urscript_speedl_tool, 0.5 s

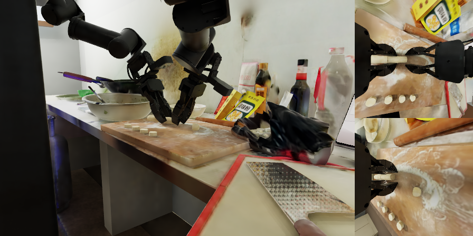R 7 169 881, -35 91 24, -58 0 -82, 34. L -45 169 919, 41 86 -29, -58 0 -82, 23. Camera 208, 0 18 98, 100 0 0

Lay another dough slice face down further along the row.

speedl(in_tool([0.000, -0.002, -0.002, 0.00, 0.00, 0.00]), a=5) # right
rq_move(169) # right
speedl(in_tool([0.000, 0.000, 0.000, 0.00, 0.00, 0.00]), a=5) # left
rq_move(205) # left
